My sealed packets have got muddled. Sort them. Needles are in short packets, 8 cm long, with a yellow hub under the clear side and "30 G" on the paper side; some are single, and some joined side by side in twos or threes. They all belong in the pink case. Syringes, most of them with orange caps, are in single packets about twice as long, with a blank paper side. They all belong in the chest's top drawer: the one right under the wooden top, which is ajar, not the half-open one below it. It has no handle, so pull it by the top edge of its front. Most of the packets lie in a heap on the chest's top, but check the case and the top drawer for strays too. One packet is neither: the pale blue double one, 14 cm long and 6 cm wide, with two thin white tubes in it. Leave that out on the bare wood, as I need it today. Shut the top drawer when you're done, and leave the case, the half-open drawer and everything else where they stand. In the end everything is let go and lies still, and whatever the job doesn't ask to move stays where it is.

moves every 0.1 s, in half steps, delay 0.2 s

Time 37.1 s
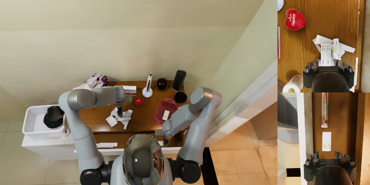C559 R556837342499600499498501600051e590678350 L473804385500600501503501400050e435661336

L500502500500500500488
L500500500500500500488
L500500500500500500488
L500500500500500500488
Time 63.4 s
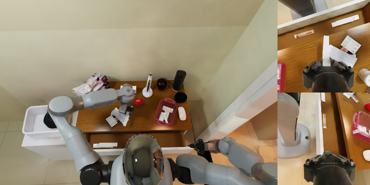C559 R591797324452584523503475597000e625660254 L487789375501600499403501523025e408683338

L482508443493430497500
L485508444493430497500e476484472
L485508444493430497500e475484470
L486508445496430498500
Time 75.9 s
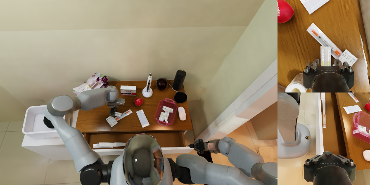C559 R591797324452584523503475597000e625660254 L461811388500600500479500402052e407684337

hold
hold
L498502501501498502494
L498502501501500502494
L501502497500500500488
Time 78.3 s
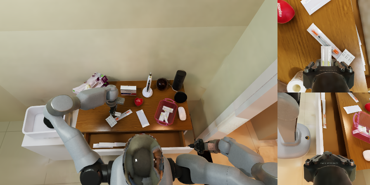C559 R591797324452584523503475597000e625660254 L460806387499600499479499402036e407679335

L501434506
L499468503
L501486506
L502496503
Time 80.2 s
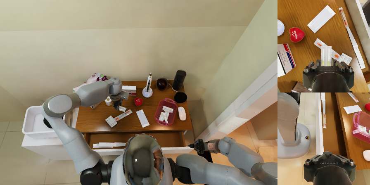C559 R591797324452584523503475597000e625660254 L475785389505600504461506408036e413668331

L641494502511552487500
L642498504512556486500
L643502501511554487500
L641502502511552487500e555542546
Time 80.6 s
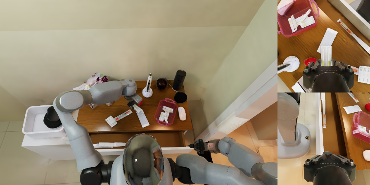C559 R591797324452584523503475597000e625660254 L505783389517598508430517430036e425669338

L643500506511552487500e556554548
L642500504509550488500
L634500506511548487500
L622502509511548487500e558558535
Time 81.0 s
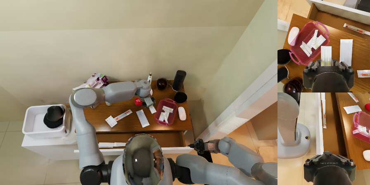C559 R591797324452584523503475597000e625660254 L534783389528596506411529465036e437676347

L588522508507534491500e541568534
L568536504502518492500
L540566504501508497500
L523590503
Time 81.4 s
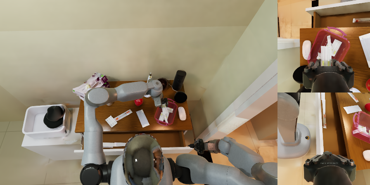C559 R591797324452584523503475597000e625660254 L557786389537593502407537494036e449687353

L507584500498498501514e503578521
L503562501500498500513e490576518
L504528500499498498510
L502508499
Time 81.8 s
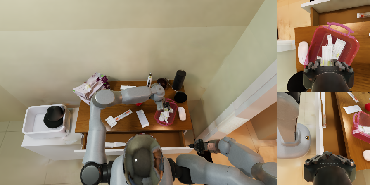C559 R591797324452584523503475597000e625660254 L561801389537593502407537497042e454698357

hold
hold
hold
hold
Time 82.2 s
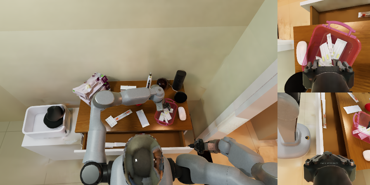C559 R591797324452584523503475597000e625660254 L562803390537593502407537496048e453702358

L497476499
L495452499
L485420502e465480495
L472408500e454478493
L461434500503510501500
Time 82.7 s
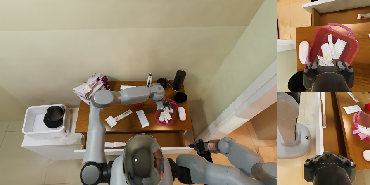C559 R591797324452584523503475597000e625660254 L560796389537593502407537496048e451699357

L455466499505522504500
L416498496505534513500
L388506499507544516500
L368514502509546518500e423510488
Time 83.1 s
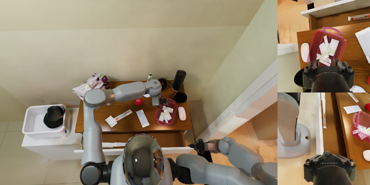C559 R591797324452584523503475597000e625660254 L551785389535594500406534508048e442696355

L366516498509548518500e421516484
L368518490516542516500
L425510491511524507500
L471502487492516507500e731230379
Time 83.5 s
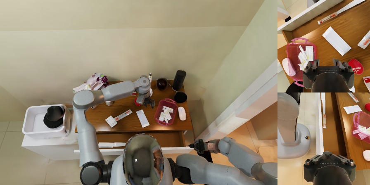C559 R591797324452584523503475597000e625660254 L525788390522598498411520541048e432692352

L428506504496528516500e714294391
L353506522504542523500e645364404
L307500524509552527500e544420434
L308504505507554528500e473462463
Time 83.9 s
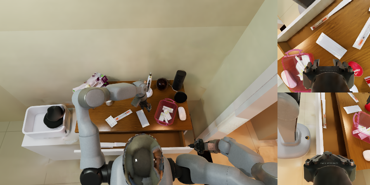C559 R591797324452584523503475597000e625660254 L518791386519598497419518556048e445664340

L340510493504548523500
L410510486502530511500
L452506489500518504500
L476502495499508503500
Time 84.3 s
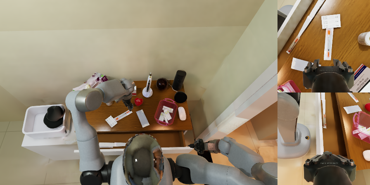C559 R591797324452584523503475597000e625660254 L486792389502600500442501581048e445655332

L492502498e507496496
Le510494497
hold
hold
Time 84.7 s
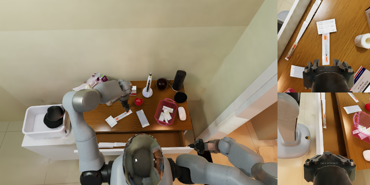C559 R591797324452584523503475597000e625660254 L481793388500600499446501584048e442655332

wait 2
L486520492
L474540483
L466570474
L471586475
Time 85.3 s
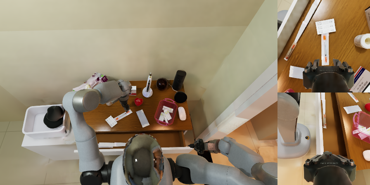C559 R591797324452584523503475597000e625660254 L480795388500600500446500584048e442655332

L483572480
L494548490
L499528498
L499518498
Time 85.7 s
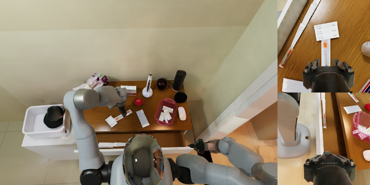C559 R591797324452584523503475597000e625660254 L475808384500600499446500584048e440661337

L500508500
L500504500e490506503
L500504500e489506502
L500504500
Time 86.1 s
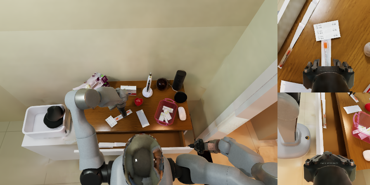C559 R591797324452584523503475597000e625660254 L475811384500600499446500584048e440663338

L500504500
L499504498
L499504498
L499504498
L499504498500500500494
L499504498500500500494
L501504497500500500488
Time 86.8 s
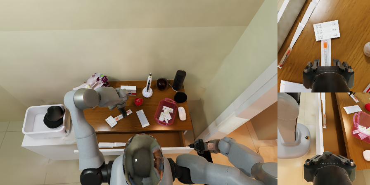C559 R591797324452584523503475597000e625660254 L475811384500600500446500584047e439663339

L500504496500500500488
L498504497500500500488
L496504498500500500488
L496504498500500500488
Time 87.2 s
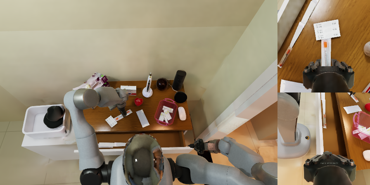C559 R591797324452584523503475597000e625660254 L476811384501600500446500584035e439663339

L496504498498500501494
L503492501498500501494
L509482507501500502494
L517470513501500502504
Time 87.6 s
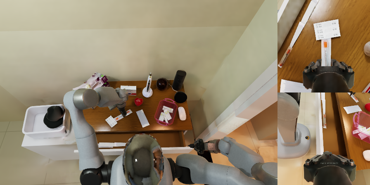C559 R591797324452584523503475597000e625660254 L476811384501600500446501584033e439663338

L524466516
L514434512
L506402506
L502408508
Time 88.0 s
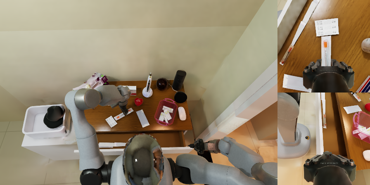C559 R591797324452584523503475597000e625660254 L478805386500600499446501584033e441660337

L502436503
L500468500e511478479
L501488502e513488487
hold
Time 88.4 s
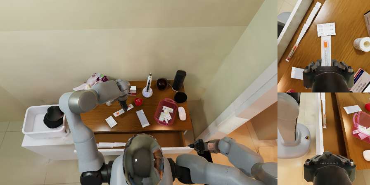C559 R591797324452584523503475597000e625660254 L479790386500600499446500584033e440653329

hold
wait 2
L502502476500506500500
L503504450499512503500
L505510404497522507500
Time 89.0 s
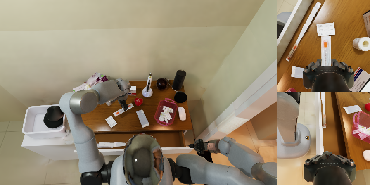C559 R591797324452584523503475597000e625660254 L479789386500600500446500584033e441651327

L509514374496530509500
L508518353496534512500e518466457
L505518353496534512500
L504536362496534512500
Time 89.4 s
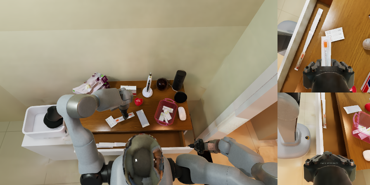C559 R591797324452584523503475597000e625660254 L480790367495600500461498592033e443647322

L503552372496534512500
L501590408495520508500e522546568
L500620444495508503500e507588614
L501636471
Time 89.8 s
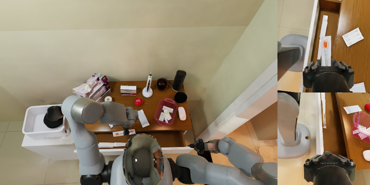C559 R591797324452584523503475597000e625660254 L481799343487599501482497598033e450646320

L500636488
L499626498e489636602
L500616500e463644587
L503584498499498498514
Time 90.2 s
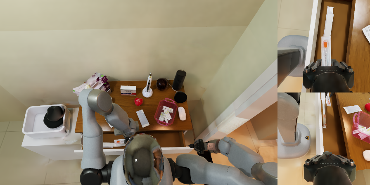C559 R591797324452584523503475597000e625660254 L481826338486599499485499599033e454666342

L501556502500498500513
L501526506502498499510e475544517
L501510502e471528510
hold
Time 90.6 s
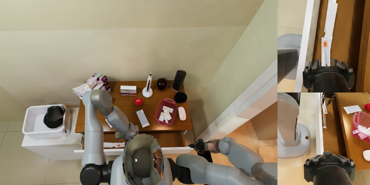C559 R591797324452584523503475597000e625660254 L481841338486599499484499599044e450684353

hold
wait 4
L500472500
L500444500
L502398503
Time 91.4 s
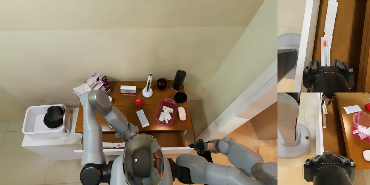C559 R591797324452584523503475597000e625660254 L481841338487599499484499599045e446685352

L500366500e453390433
L500356504e454380411
L499360503
L489390516503496501525
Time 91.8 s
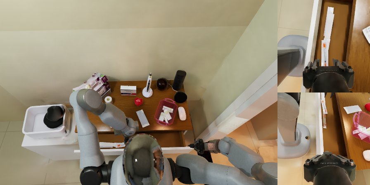C559 R591797324452584523503475597000e625660254 L481820338486599498483499599045e440669342

L481422527502490499525e488430421
L477452532503464498517e517440434
L474466539507438500500
L467478543507428500500
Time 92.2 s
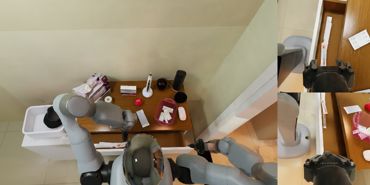C559 R591797324452584523503475597000e625660254 L479799340487599497476500597068e434652326

L465482551508426498500
L458488558508426498500
L456490559508424498500
L454492560509424499500e484502496
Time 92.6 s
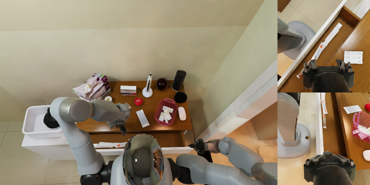C559 R591797324452584523503475597000e625660254 L473795347491599495430497572070e437645318

L453490563509426499500e467510503
L458492558505424497500
L456492559506424499500
L452492561509426499500e456516505
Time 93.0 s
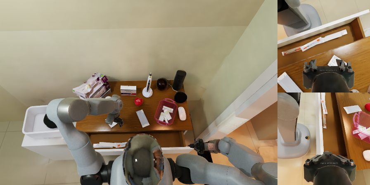C559 R591797324452584523503475597000e625660254 L464794358495600495403497523070e434645317

L452490561509426499500e430524507
L462494553506428494500
L462492553505432497500
L466494541504450500500
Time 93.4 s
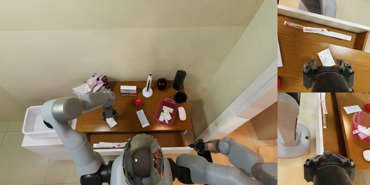C559 R591797324452584523503475597000e625660254 L456793369499600497405498469070e429647318

L476496530505468501500e467516503
L488498514503484501500e466514502
L499500505
L502498503
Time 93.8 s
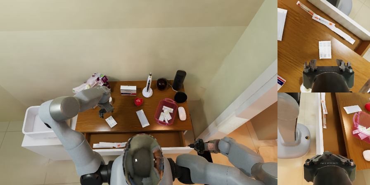C559 R591797324452584523503475597000e625660254 L450792376500600500420500440070e426649318

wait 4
R493522488 L508520490
R483544475 L520542479
R470572465 L523570468498498501500
R469592463 L519586470e489546551
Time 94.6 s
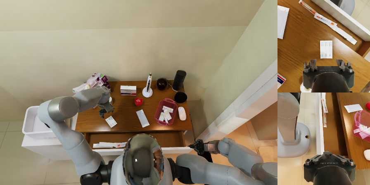C559 R591800323452585524503474597000e627662255 L451794376501600501421501439070e424651320

R476596475 L508570479e479546543
R488592491 L506548487
R498568513e545564545 L503524501499500498494
R498544524e530548535 L500512500500500500494
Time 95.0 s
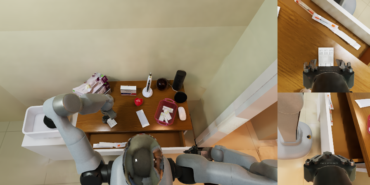C559 R586818318452584524503474597000e637673261 L454808371500600501422500438070e423657327

R501520541503500501500 L499504503500500500488
R502508550505500501500 L499502498500500500488
R502502566513502502500 L500502500500500500488
R502498585520506502500 L500500500500500500488
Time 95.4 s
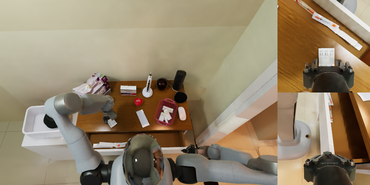C559 R585826323451584524503475597000e643684266 L454811371500600500422501438060e423659329

R503494598524508502500 L500500500500500500488
R503494596523506500500 L500500500500500500494e490506499
R502496590523504500500e512532521 L500500500500500500494e490506499
R502496590523506500500e512534523 L500502500500500500494
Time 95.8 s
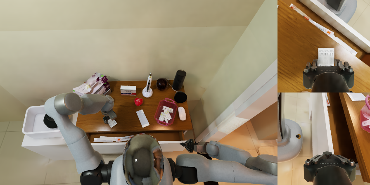C559 R585826337450580534507464593000e646690268 L454811371500600500422500438055e423659329

R504496572517504501500 L500500500500500500504
R503498556512502500500
R503498540506502499500
R503496536
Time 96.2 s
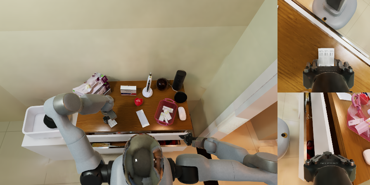C559 R585826352451574545509453588000e648696271 L454811371500600500422501438055e422660329

R503496533 L500478500
R503496536 L500456500
R504494526 L501420502
R503494517 L500398500
